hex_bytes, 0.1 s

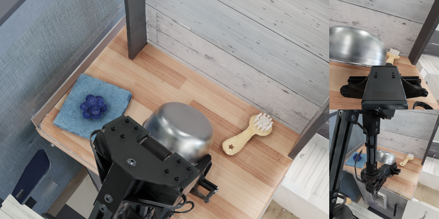R 60 737 226, 63 15 76, 77 -25 -59, 8. Camera 779, 0 92 39, 100 0 0

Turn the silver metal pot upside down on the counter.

7D87F28048137E6812A35
